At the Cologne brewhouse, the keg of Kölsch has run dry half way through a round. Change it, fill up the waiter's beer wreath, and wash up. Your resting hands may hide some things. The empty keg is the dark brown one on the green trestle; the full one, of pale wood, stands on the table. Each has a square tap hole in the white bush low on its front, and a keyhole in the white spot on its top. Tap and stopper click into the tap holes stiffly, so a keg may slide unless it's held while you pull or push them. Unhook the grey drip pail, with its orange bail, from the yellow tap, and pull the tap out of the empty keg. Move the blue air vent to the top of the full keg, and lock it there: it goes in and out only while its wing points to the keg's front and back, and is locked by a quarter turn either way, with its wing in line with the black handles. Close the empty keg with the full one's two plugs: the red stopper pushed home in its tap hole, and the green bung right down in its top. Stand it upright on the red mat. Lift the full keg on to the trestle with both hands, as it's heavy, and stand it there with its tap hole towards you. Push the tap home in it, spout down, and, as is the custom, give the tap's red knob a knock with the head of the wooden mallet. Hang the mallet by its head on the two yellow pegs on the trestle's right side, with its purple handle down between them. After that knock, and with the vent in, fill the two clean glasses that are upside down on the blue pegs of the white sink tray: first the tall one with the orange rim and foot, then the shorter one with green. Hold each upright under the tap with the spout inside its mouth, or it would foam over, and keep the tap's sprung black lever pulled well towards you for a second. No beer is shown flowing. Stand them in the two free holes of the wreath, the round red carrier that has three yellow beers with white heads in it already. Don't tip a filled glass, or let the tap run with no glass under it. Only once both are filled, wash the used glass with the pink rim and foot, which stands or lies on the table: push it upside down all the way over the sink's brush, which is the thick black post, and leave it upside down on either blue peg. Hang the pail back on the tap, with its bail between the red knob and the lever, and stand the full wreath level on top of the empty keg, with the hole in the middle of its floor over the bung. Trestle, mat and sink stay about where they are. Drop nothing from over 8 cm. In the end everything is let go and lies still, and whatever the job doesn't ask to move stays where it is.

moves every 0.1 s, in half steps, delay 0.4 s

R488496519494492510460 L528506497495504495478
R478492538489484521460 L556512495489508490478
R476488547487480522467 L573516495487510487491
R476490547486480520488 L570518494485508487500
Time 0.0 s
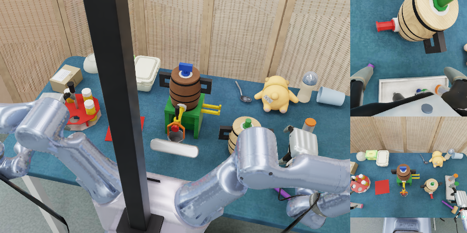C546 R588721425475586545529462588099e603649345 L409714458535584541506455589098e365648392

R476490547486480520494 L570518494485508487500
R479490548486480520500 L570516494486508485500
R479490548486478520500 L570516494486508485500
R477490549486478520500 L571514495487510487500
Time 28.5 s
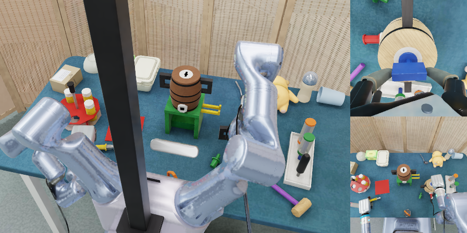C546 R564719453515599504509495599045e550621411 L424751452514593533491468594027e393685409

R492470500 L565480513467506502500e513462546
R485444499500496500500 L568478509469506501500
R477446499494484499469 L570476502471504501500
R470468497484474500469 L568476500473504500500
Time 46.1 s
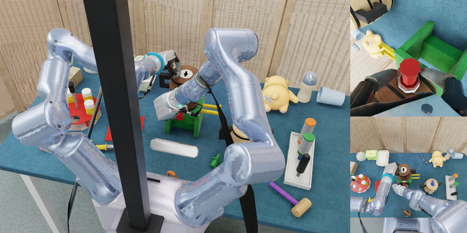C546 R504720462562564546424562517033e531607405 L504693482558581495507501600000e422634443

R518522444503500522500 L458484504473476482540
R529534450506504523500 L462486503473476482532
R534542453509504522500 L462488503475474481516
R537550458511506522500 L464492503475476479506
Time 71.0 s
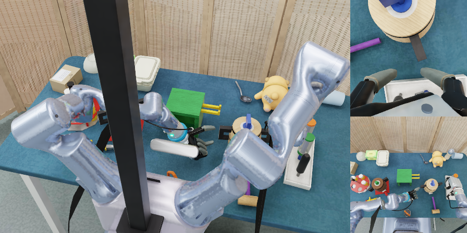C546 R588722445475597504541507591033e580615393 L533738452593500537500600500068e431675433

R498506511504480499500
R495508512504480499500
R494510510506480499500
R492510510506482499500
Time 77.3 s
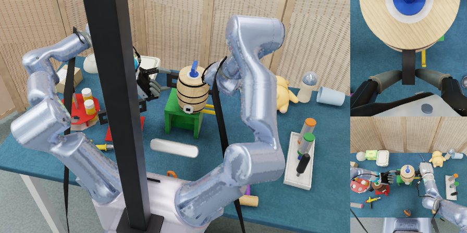C546 R535696473475597505526501597016e541596397 L493699485598501520499600500060e405649439

R487492513504502499500 L488494511
R488492511 L490496511
R489492513 L490494511500500498490
R489492513 L491494513
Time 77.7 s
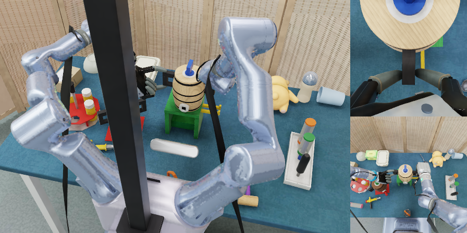C546 R532696475475597505527502596016e537597398 L490699487598500519500600500060e405649439

R494492510 L494494508
R499492506 L499494504
R501492506 L501494504
R501492506 L503494503
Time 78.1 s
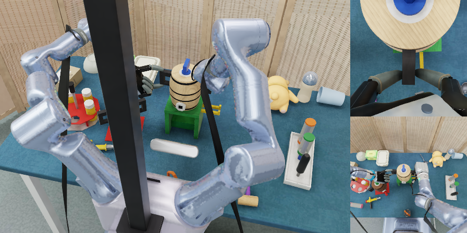C546 R529696476475597506527501596016e534598398 L487700489598500518500600500060e404649439

R501492506 L503494503
R501492506 L503494503
R501494506 L502496501
R501496504
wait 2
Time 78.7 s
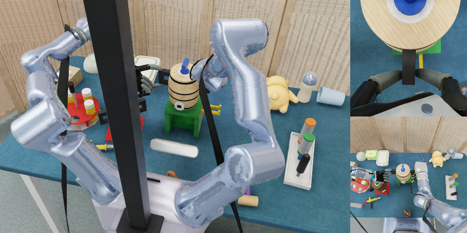C546 R528696477475597506527501596016e533598398 L486699489598500518500600500060e405648439

hold
R502512501 L502514500
R502526501498498499500 L502528500498498499490
R502530500 L501530498
R499526496 L499524496
R500516498 L500512498
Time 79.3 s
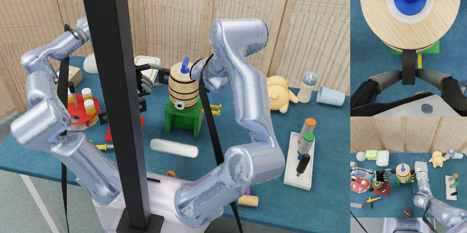C546 R528695477476597507527500596016e533598398 L486699489598500519500600500060e405648439

R499508496 L500506498
R499506496498500500522 L500504498500502500522
R499506496498500500522 L500506498500502500522
R499506496498500500511 L500504498498500500513
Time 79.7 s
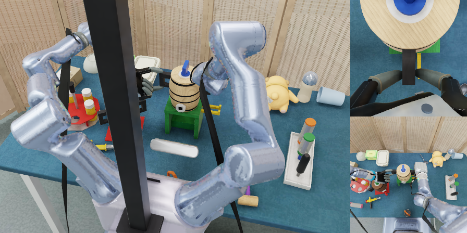C546 R529699478476597507527500596016e533601400 L487703490598499520501600499060e405651439

R498510492 L497506497
R498510492 L469506491
R499508494 L441506485
R499506496 L423500487507502511463
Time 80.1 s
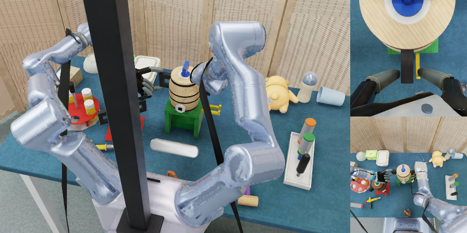C546 R529698479476597507527499596025e533601401 L487703490598498520502600499066e405651438

R498504499 L428492490514504515463
L439484494520508524482
L440486500525510529500
L444488499528514530500
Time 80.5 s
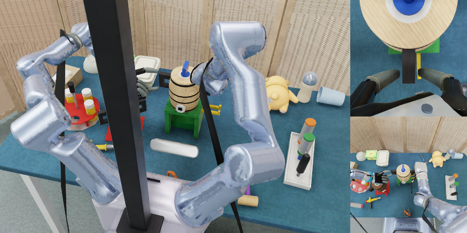C546 R529699478476597507527500596025e533601401 L480703488598499519501600500061e400650437

L440498498526512531500
L439506496526512533500
L437510496526514533500
L435516495526514531500
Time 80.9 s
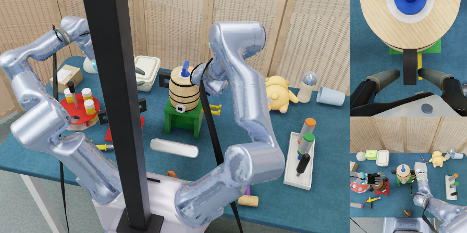C546 R529700478476597506527501596025e533601401 L471699487599509514489599513034e393645434

L435522495526514531500e472492476
L434530491524516531500e471500474
L435532493523516529500
L436538491523518529500
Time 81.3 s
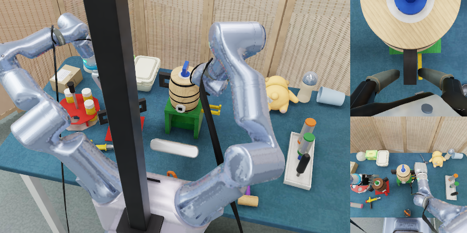C546 R529700478476597506527501596025e533601401 L459699486595530508470588535034e387638429

L435546487524518531500
L439550484521518530500
L441552483521518530500
L444554480521518530500
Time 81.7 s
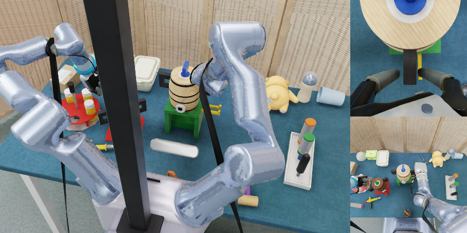C546 R529700478476597506527501596025e533601401 L448704485588547504459573554034e382637424

L449558475521520530500
L453560474521520530500
L456560471521520530500
L460560470521520530500
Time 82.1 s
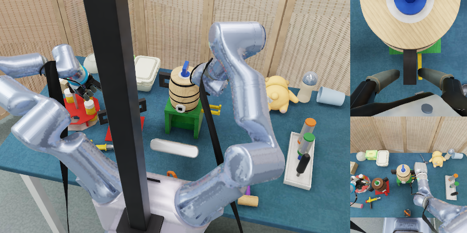C546 R529700478476597506527501596025e533601401 L436713482577563502454554570034e377639419

L463560468521520530500
L471558466521518530500
L477556462521518530500
L484554461523518527500
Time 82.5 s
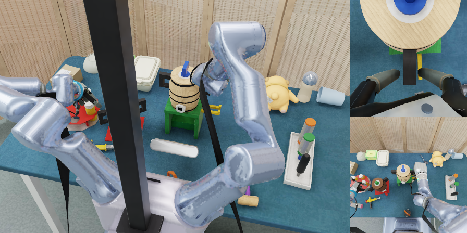C546 R529700478476597506527501596025e533601401 L429723478565576503456535582034e374646414

L486552458523518529500
L494548456523518529500
L500542457523518527500
L502526473514510517500
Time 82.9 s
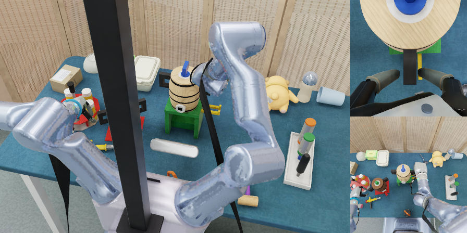C546 R529700478476597506527501596025e533601401 L422735471547588509464510593034e373661405

L504520474514508515500
L506518474516510517500
L508524465514510517500
L504510481509506510500
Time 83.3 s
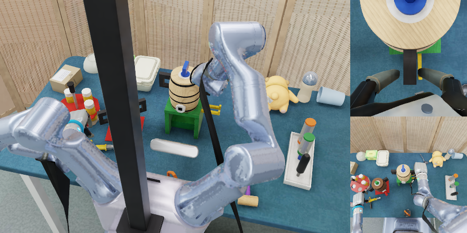C546 R529700478476597506527501596025e533601401 L421744463532593518475490596034e375674396

L505508485508506508500
L505506485508506508500
L508510480508506508500
L506506484508504508500
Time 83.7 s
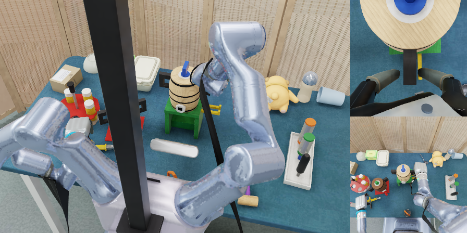C546 R529700478476597506527501596025e533601401 L422748458523594525482478596034e379680392

L506508484508504508500
L507506486508504506500
L507506486506504507500
L504504491503504503500
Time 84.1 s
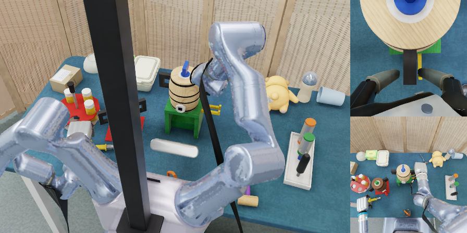C546 R529700478476597506527501596025e533601401 L423749456519594530487472595034e381683390

L503502495
hold
hold
hold
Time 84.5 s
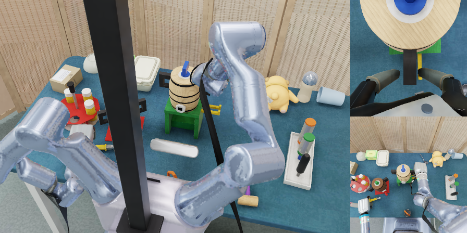C546 R529700478476597506527501596025e533601401 L424751453516593534491468594034e383685388

hold
hold
hold
L503516505
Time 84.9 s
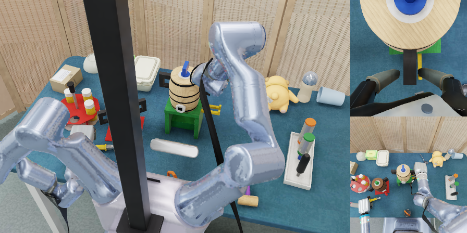C546 R529700478476597506527501596026e533601401 L424751453516593534491467594034e383686388

L505532511
L510540514
L510538516
L509526512
L506516509
L503506505502498500475
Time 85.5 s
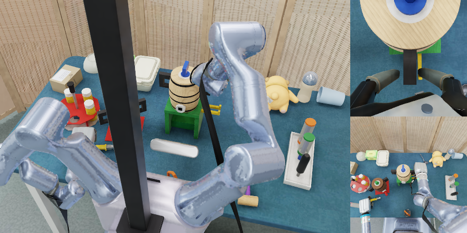C546 R529700478476597506527501596026e533601401 L424755454515593534492467594034e385687388

L503504503500498500475
L502500501500500500491
hold
hold
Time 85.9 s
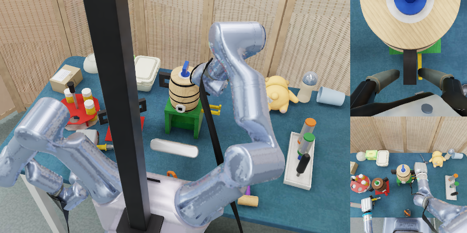C546 R529700478476597506527501596026e533601401 L425760456515593534492467594027e388690389

hold
L502472501497498497504
L502446500495496495500
L500452500485488489500
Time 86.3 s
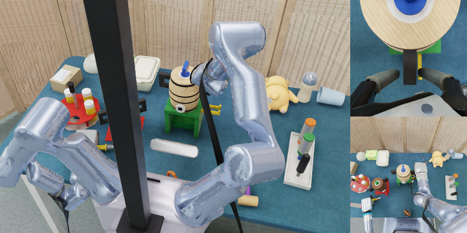C546 R529700478476597506527501596026e533601401 L425760456515593534492467594017e388690389

L497478497476482485500
L501492494471478482500
L504494493471478482500
L509492494471478480500
L511492493471478480500
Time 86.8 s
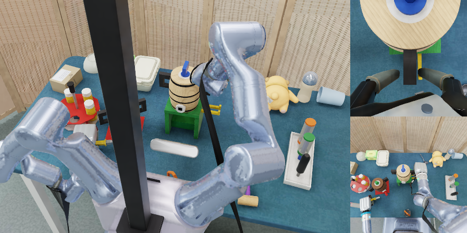C546 R529700478476597506527501596026e533601401 L426753455517595527485475596017e384686390

L515490494471478482500
L517490494471478482500
L523488494473476480500
L527486492473476482500
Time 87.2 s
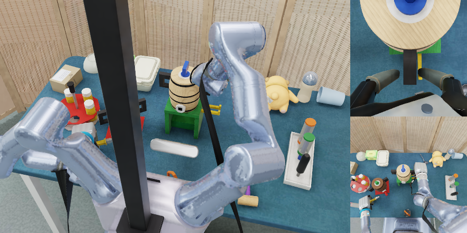C546 R529700478476597506527501596026e533601401 L426752454525596512471496596017e383684392

L533484490471476482500
L537484491471476480500
L542482494473476480500
L545482491471478482500
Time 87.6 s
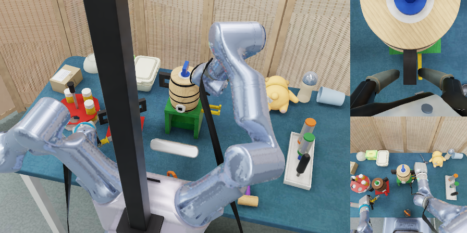C546 R529700478476597506527501596026e533601401 L430749452537593496455522587017e386685397

L553478491471478482500
L558476492473476482500
L564474493475476481500
L568472490475478481500e544482555
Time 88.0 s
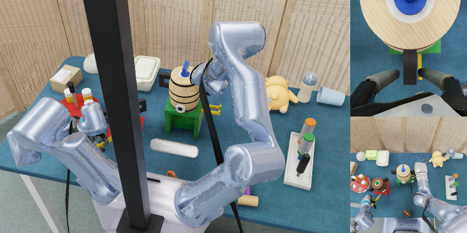C546 R529700478476597506527501596026e533601401 L437746451550585485446544572017e393688405

R500500502 L570470492477480481500e538474555
R499500504502500501500 L565470495477484483500
R499500504 L565472497480484484500
L569472496482484484500
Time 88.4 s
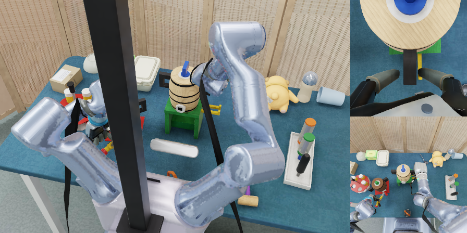C546 R529700478476597506527501596026e533601401 L449741449564575481442563552017e404689414

R500500500500500500489 L571472495484486483500e524474533
R500500500500500500489 L569472498485486481500e514468534
R500500500500500500488 L566472499488490482500
R500500500500500500492 L566472501488488482500
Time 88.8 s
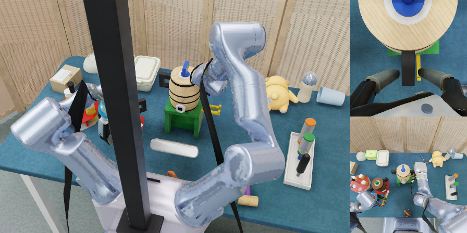C546 R529700479475597507527500596026e534601401 L462736449575563480445576534017e412685423

R500500500500500500494 L568472500487488480500
L570472500487488479500e509478520
L543482500493494487500e492472520
L533484502495496489500
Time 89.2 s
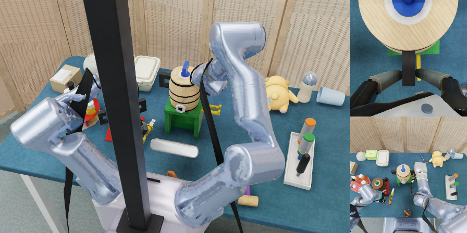C546 R529700478475597507527500596016e534601401 L475730449584552482452585521017e417681428

L538484503495492489500
L544482502495494487500
L526490498496498491500e494484510
L521492501496496493500e488484511
